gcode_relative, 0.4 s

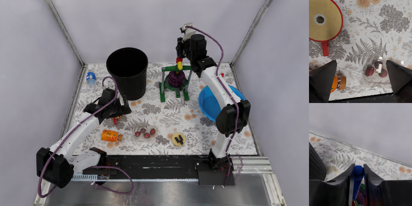R 530 -111 355, 91 36 -21, 37 -93 2, 17. L 251 197 148, 58 -16 -80, 12 -95 27, 88. Camera -177 8 961, 51 1 -86, 1 -100 -1

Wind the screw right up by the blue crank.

T1 G91 G1 X-26.1 Y29.3 Z1.6 A-0.4 B0.0 C-0.5 S0.0
